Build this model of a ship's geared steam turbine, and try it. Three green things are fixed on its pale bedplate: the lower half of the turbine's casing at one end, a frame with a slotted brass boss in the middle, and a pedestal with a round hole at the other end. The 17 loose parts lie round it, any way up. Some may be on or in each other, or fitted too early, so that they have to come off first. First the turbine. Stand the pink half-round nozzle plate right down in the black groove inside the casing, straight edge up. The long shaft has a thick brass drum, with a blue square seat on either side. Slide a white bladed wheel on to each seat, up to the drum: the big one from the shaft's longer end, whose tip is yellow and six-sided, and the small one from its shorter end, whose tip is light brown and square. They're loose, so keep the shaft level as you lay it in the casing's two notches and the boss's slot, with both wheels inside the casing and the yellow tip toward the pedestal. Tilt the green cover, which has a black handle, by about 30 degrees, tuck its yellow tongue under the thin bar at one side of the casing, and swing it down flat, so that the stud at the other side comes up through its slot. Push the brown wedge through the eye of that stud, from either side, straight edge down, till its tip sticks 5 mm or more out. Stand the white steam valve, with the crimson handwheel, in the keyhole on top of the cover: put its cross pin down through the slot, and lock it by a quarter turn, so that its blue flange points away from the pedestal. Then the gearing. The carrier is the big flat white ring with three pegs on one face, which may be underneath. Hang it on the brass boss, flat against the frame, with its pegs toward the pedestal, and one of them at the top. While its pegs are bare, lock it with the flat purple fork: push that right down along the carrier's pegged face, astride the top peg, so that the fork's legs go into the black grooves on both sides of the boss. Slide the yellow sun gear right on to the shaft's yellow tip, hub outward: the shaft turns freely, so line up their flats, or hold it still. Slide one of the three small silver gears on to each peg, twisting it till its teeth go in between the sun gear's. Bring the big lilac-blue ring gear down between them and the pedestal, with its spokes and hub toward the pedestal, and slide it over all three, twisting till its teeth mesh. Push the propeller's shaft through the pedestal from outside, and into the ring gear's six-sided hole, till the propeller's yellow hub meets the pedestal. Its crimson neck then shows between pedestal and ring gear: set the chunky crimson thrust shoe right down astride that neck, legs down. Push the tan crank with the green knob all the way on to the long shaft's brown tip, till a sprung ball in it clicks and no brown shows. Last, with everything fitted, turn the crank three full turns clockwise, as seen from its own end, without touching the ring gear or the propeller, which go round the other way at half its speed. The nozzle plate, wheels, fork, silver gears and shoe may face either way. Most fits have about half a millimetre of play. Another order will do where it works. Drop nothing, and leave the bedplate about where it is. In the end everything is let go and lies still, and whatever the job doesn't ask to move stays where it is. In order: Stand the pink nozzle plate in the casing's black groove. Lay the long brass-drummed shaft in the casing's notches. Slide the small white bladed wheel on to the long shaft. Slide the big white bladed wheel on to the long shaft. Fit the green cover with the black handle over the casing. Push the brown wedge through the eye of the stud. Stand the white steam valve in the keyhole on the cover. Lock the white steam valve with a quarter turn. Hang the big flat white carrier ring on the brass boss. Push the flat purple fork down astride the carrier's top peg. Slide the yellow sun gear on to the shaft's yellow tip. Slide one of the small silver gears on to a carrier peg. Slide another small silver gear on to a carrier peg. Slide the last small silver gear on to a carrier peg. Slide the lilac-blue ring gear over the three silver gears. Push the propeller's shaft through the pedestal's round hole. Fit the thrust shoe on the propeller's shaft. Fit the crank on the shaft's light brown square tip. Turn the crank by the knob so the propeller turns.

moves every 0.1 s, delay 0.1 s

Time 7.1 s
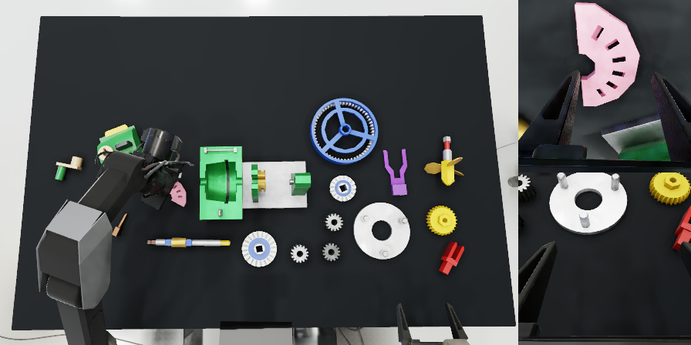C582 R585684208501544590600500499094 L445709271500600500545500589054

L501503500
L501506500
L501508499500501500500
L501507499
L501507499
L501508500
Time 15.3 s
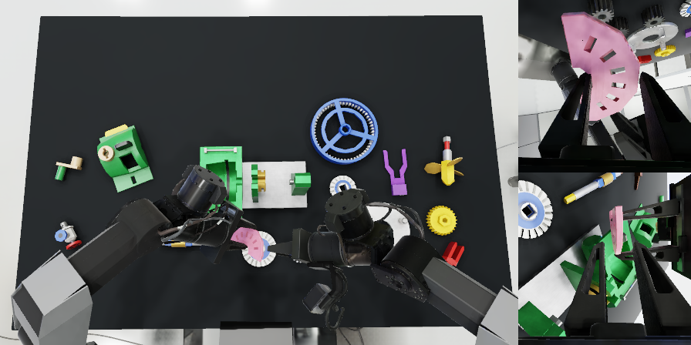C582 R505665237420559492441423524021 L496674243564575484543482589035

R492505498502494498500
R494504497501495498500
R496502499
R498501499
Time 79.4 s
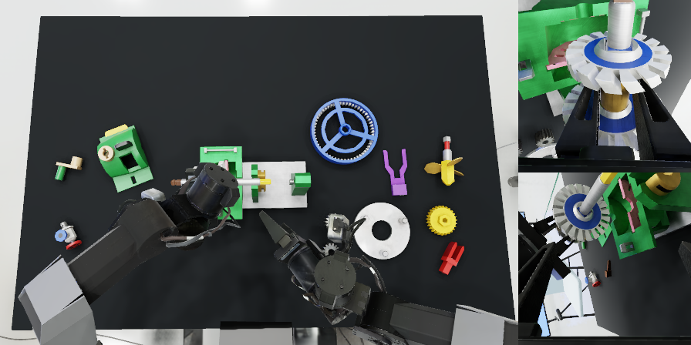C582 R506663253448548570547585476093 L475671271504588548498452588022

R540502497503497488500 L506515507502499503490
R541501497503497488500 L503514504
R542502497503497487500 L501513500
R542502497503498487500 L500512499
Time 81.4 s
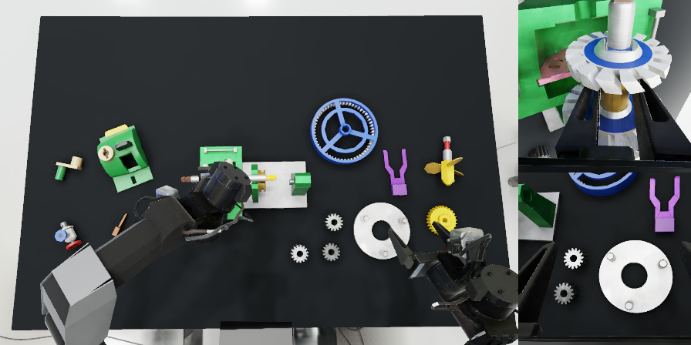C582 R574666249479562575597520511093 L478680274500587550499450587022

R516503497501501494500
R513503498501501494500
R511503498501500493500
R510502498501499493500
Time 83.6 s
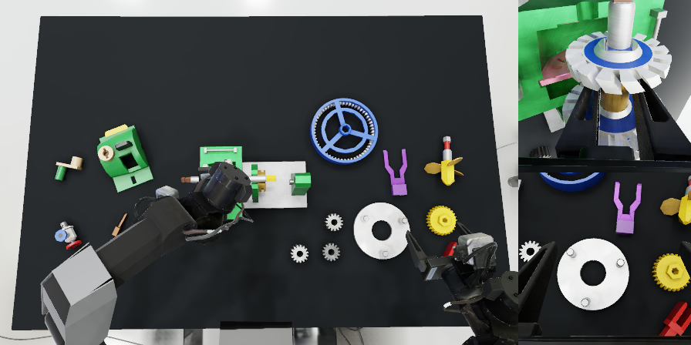C582 R583667248488562578599500515093 L478680274500587550499450587022

L500504501
L501504500
L501503501
L501503501
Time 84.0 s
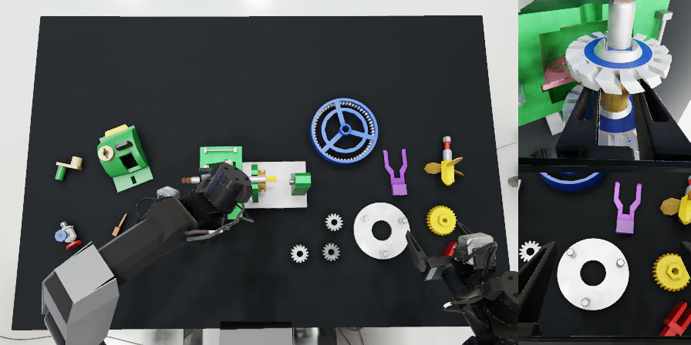C582 R583667248488562578599500515093 L477681274500587550499450587022

L501503501
L501505500
L501507500
L500507501
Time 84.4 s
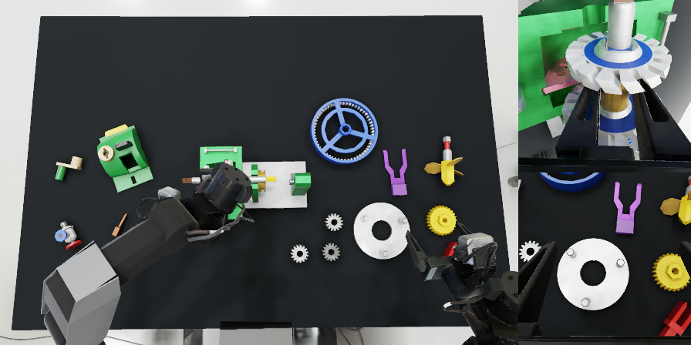C582 R583667248488562578599500515093 L477683274500587550499450587022

L500507501
L501507501
L502507500
L502507500
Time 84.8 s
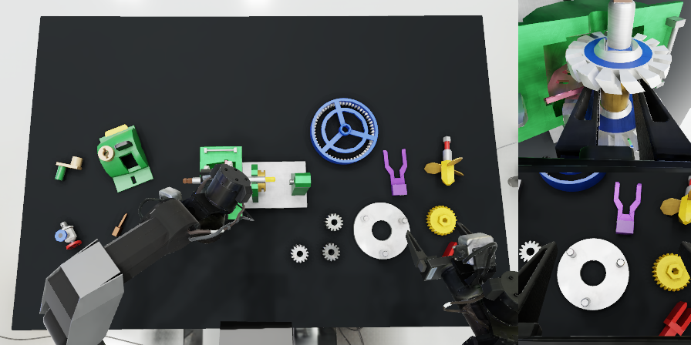C582 R583667248488562578599500515093 L477686274499587550499450587022

L502508500499500500490
L501509500
L502510500
L502511500
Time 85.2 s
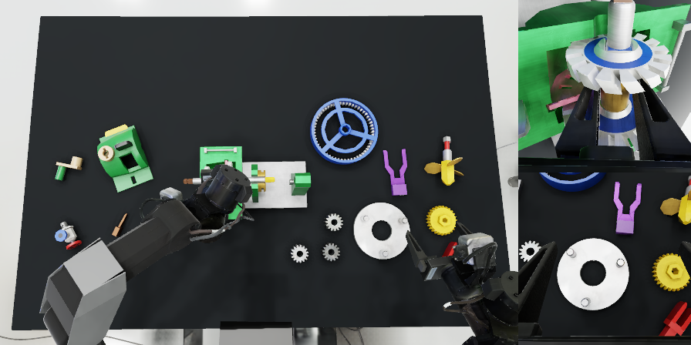C582 R583667248488562578599500515093 L477688274499587550499450587022

L502511500
L502509500
L502509500
L501510500
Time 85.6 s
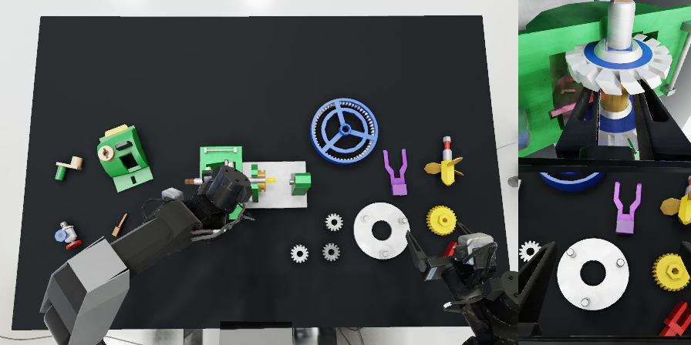C582 R583667248488562578599500515093 L477689274500587550499450587022

L501510500
L500510500
L500509500
L500508501
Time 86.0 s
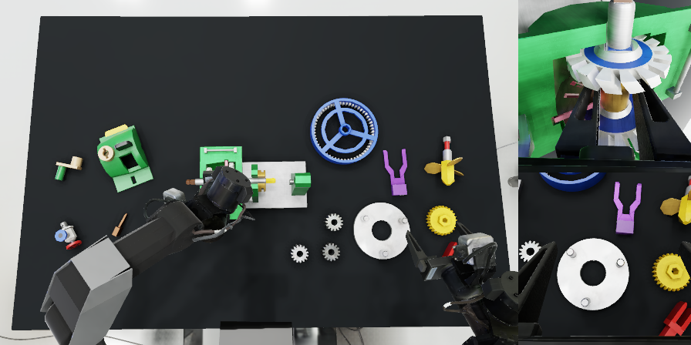C582 R583667248488562578599500515093 L478691274500587550499450587022

L500507501
L500506501
L500506501
L500506501
L500507501
L500500500
hold
L500502499
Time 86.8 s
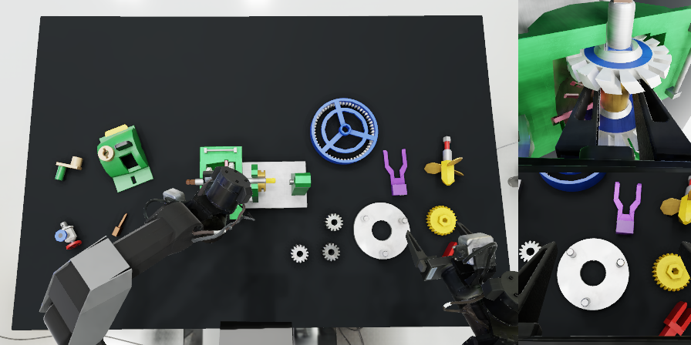C582 R583667248488562578599500515093 L478691274500586550499450586022

hold
L499501499500500501522
L497501498500501501522
L498501498500501501518
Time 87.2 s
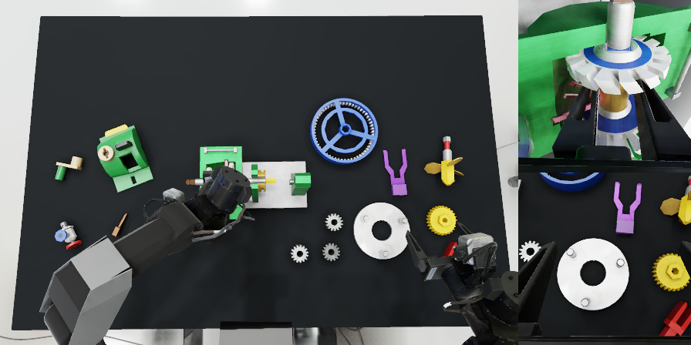C582 R583667248488562578599500515093 L478691274500586550499450586032

L499501498
L501490491
L502479484499500500500
L497473479502506502500
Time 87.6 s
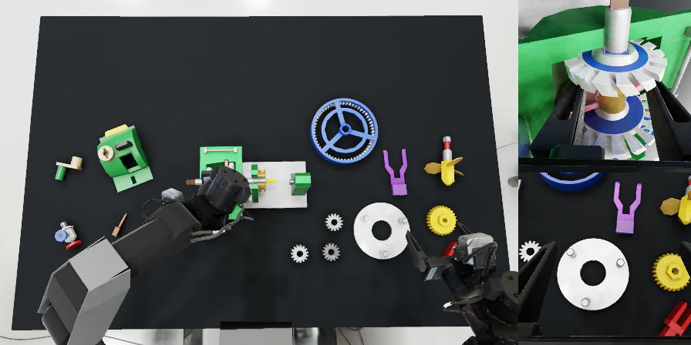C582 R583667248488562578599500515093 L477690273499586550499450586042

L491471480506511503500
L480477485507514505500
L475483491508516505500
L472488497509516505500
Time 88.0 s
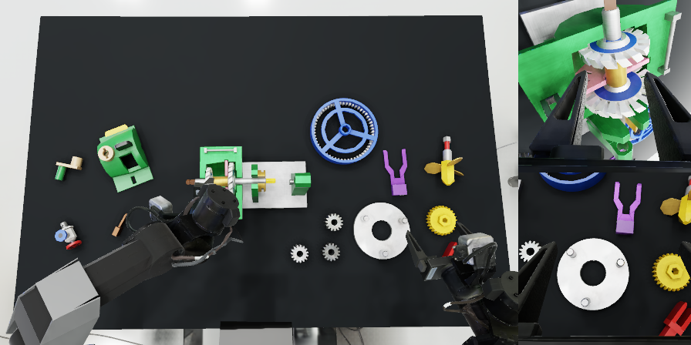C582 R583667248488562578599500515093 L473681268503583556516444581042

L471491499509515505500
L471493501509515505500
L471494502509515505500
L471496504510515506500
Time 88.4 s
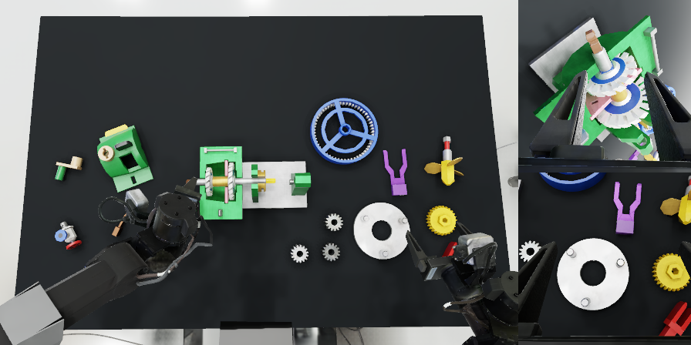C582 R583667248488562578599500515093 L463678269511575565539437567042

L471497505510515506500
L471498506509515506500
L470499506508514506500
L471500508509514506500
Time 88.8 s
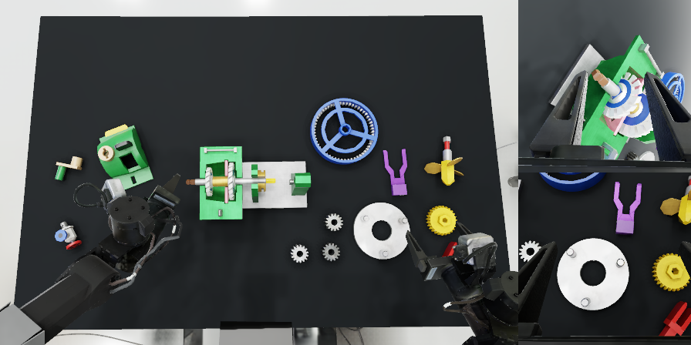C582 R583667248488562578599500515093 L454677272521567571558433546042

L471501508509514507500
L471504509508514507500
L472506509508515507500
L472506511508514507500
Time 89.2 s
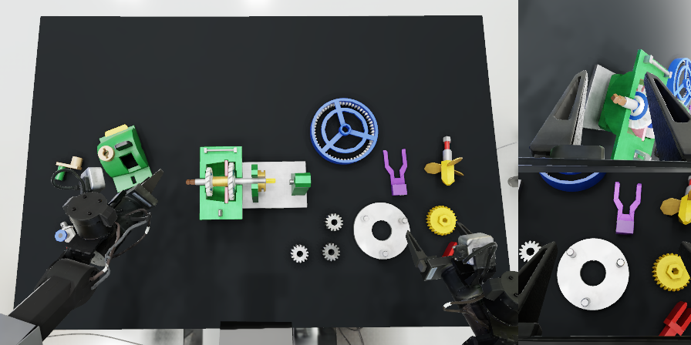C582 R583667248488562578599500515093 L445677275531561573571434525042

L472506512508514507500
L473508512507514507500
L473510512507514507500
L474509513508515507500
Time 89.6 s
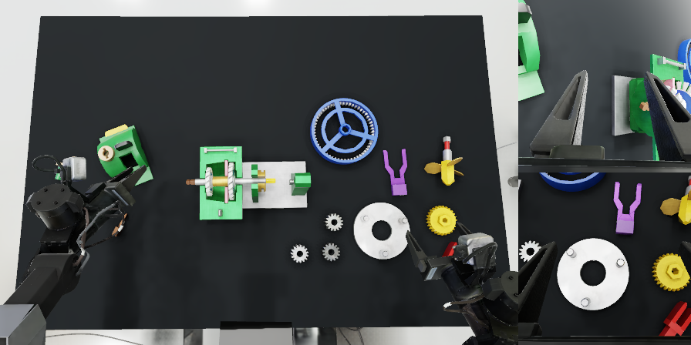C582 R583667248488562578599500515093 L435677279544553572580441495042

L474510513507515507500
L475511512506514506500
L476512511506514506500
L477514511506515506500
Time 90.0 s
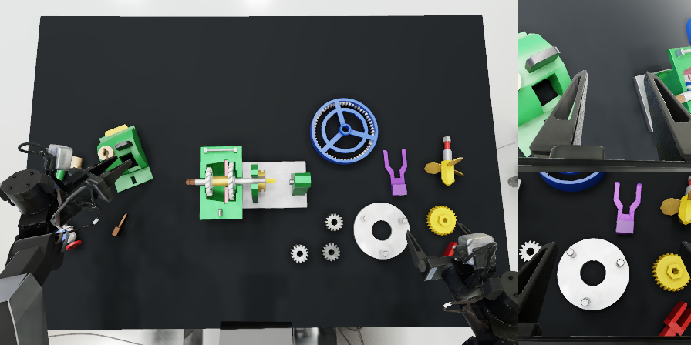C582 R583667248488562578599500515093 L426678284555549568582452469042

L478514512506515506500
L479514512506515505500
L480513511506515505500
L481514510506515505500
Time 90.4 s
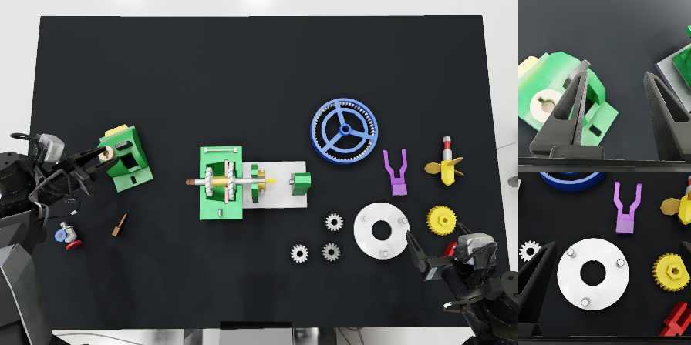C582 R583667248488562578599500515093 L419681288565547560576466445042

L483514510506515505500
L485515510506515504500
L487516509506515504500
L489517508505514504500
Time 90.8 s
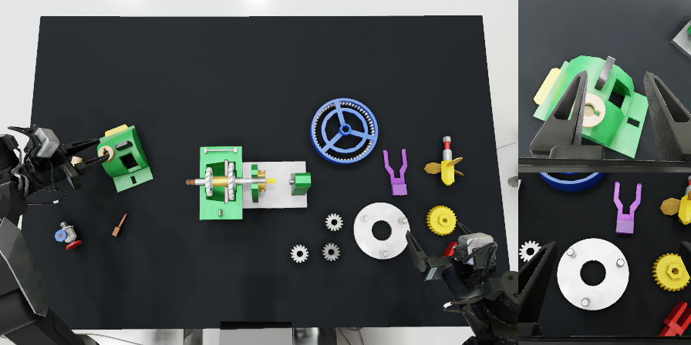C582 R583667248488562578599500515093 L413684291573547550563482425042

L492517506504513504500
L497519504504514504500
L501519502504513503500
L502518501501509501500
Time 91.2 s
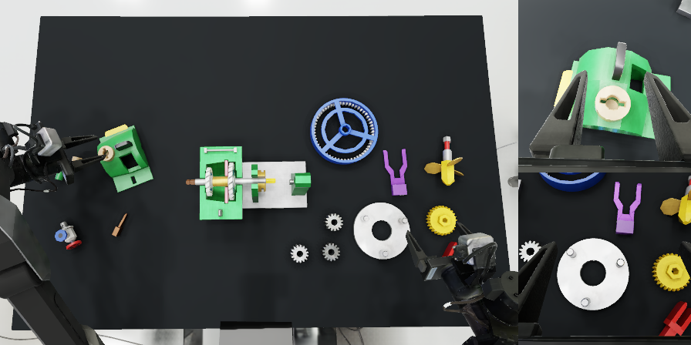C582 R583667248488562578599500515093 L411687293577549540549494413042

L505515500499505500500
L508512500500504500500
L509510499501504501500
L509509498500504501500
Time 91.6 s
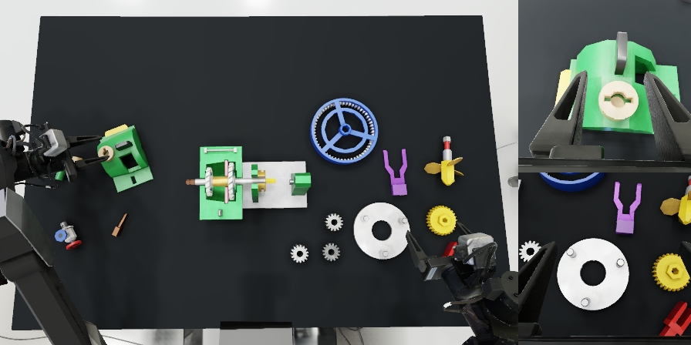C582 R583667248488562578599500515093 L411692293580549535541499409042

L509509497500505501500
L509508498500504501500
L506508499
L504505499
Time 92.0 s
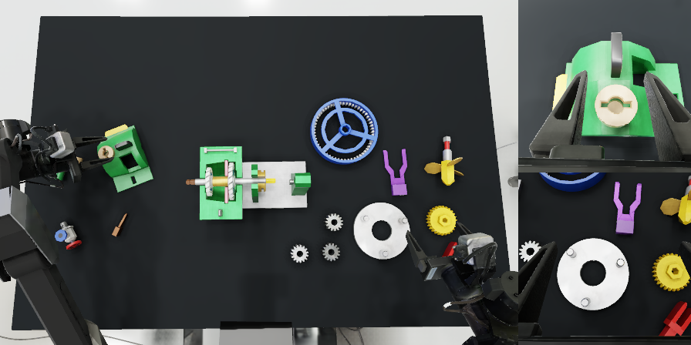C582 R583667248488562578599500515093 L413694293580550532536502407042

L504503498
L504502499
L503502499
L504502499
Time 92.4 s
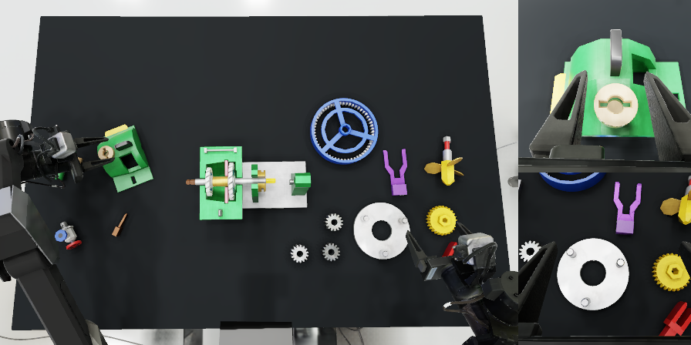C582 R583667248488562578599500515093 L413695293580550532536502407042

L503502499
L502501499
hold
hold
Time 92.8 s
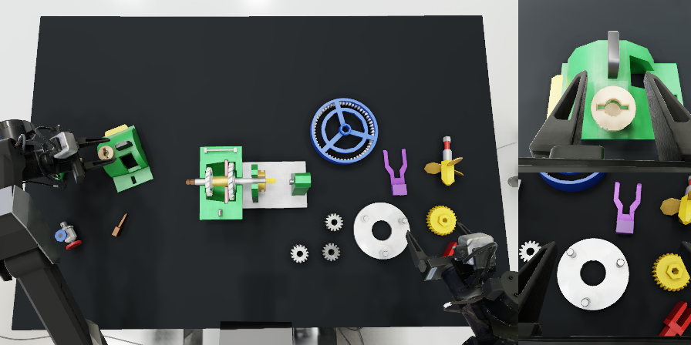C582 R583667248488562578599500515093 L414695292581550531536501407042

hold
L503501501499500499484
L505502502499499499484
L505501503500500500491
L506500501
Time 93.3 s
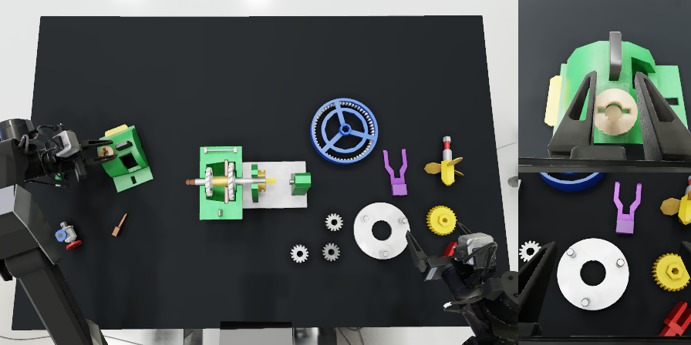C582 R583667248488562578599500515093 L415696293581550531536499407027

L506500503
L506500503
L506501502500500499500
L506501502
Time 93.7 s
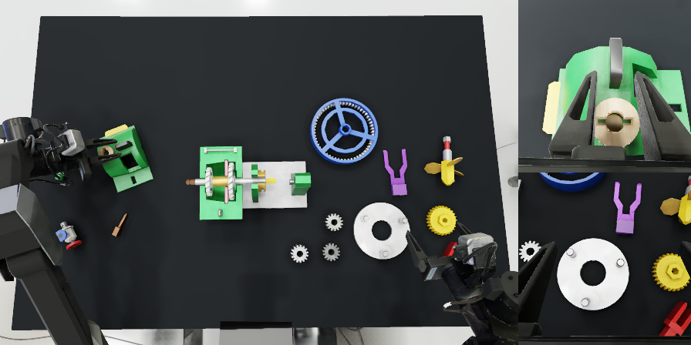C582 R583667248488562578599500515093 L417697294581550531536499407027

L505500502
L503499501
L501498500
hold
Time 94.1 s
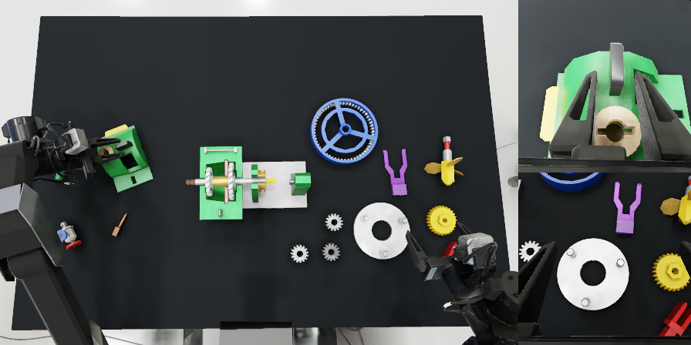C582 R583667248488562578599500515093 L418697295581550531536499407027

hold
hold
L500499500500499500473
L500500500500499500473
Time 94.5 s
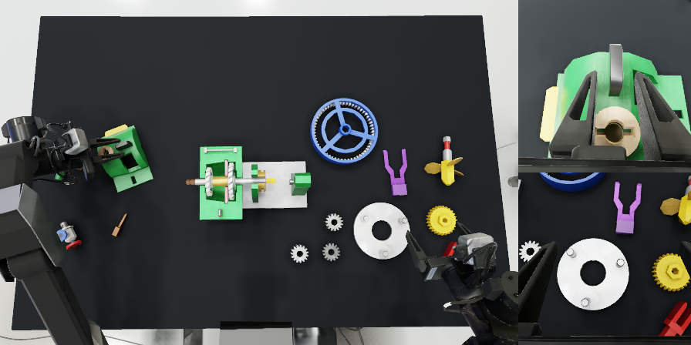C582 R583667248488562578599500515093 L418697295581549531536499407021

L501499500501500501486
L501499500500500500492
L501499500500500500492
L500500500500500500492
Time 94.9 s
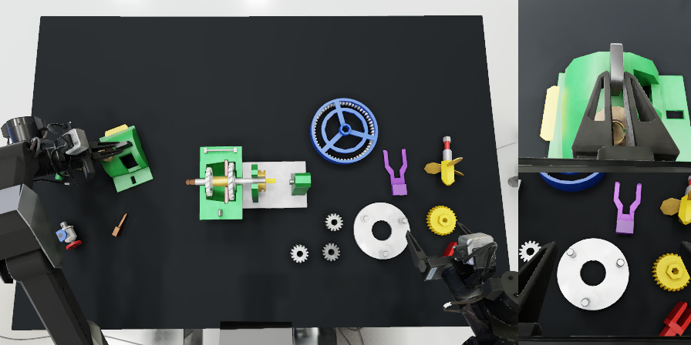C582 R583667248488562578599500515093 L418697295581550532537500407009

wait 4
R491498500504494502460 L499489500
R483496500508489503460 L498478500
R475495499510487503460 L506470495503504500492
R469495498510487503462 L513467491507507501492
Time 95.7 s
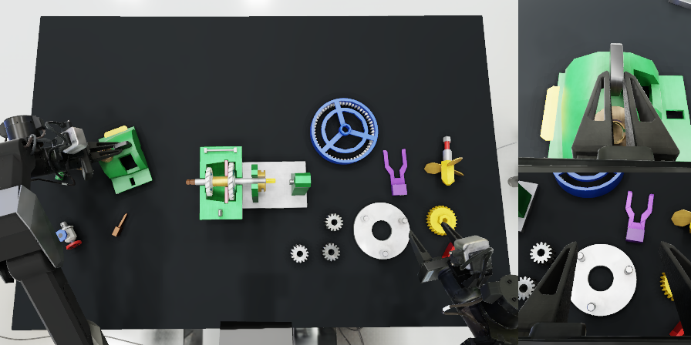C582 R579666248480556580597501524055 L419693293581551530536498407009

R472496498507489503474 L512475492505506500492
R472497498506489503489 L517475488505506501492
R470496499507489503500 L522475484506507501492
R466497498506488503500 L525474480505508501492
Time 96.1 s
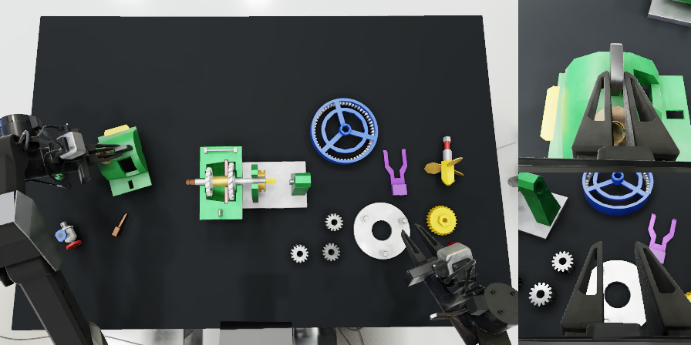C582 R569664248467546582593500536024 L424685289582551526528503404009

R464496498506488503500 L526472480506508502492
R462496498506488504500 L526473479506508502492
R462497497506488504500 L526474479506508501492
R462497497506487503500 L526475479506507501492
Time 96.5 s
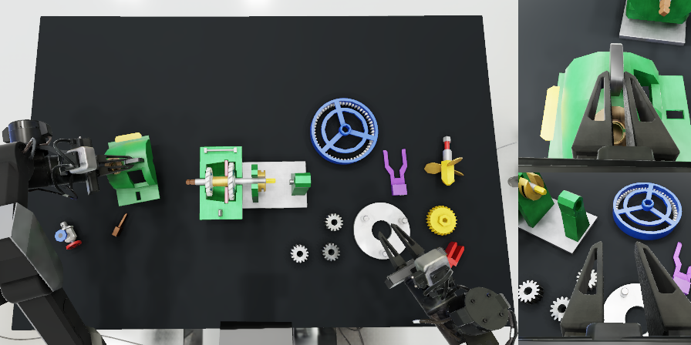C582 R557661248455536582587499549024 L433678281584551520518509402009

R461497497506487503500 L527475478506507501492
R463497497506488503500 L527475478506507501492
R462498497506488503500 L527475478506507501492
R461497497506489502500 L527475477506507501492
